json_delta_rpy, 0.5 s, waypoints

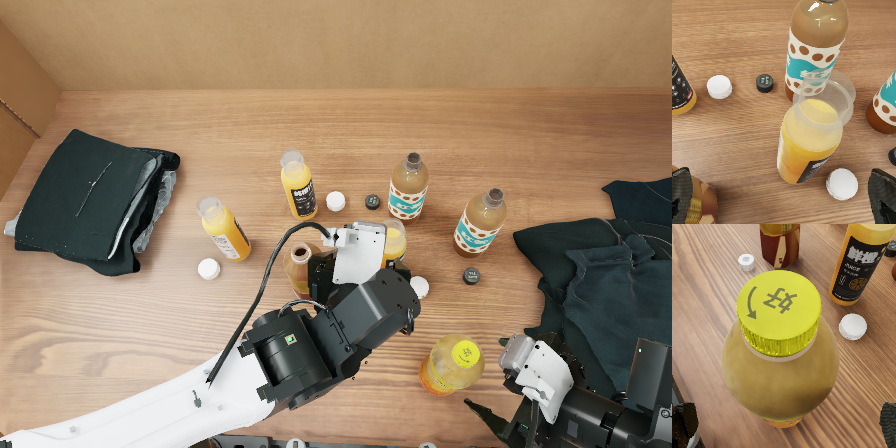R 120 -154 187, 45 64 -63, 82 -57 0, 91. L 267 6 195, 79 -17 -58, -17 -98 6, 84. Camera 49 8 752, 44 7 -89, 4 -100 -6

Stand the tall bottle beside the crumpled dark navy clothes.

{"right": {"position": {"x": 20.6, "y": 39.0, "z": -28.0}, "rotation": {"roll": 0.8, "pitch": -0.6, "yaw": 0.2}, "grip": 1.00}, "left": {"position": {"x": -0.1, "y": -0.2, "z": 0.0}, "grip": 0.93}}
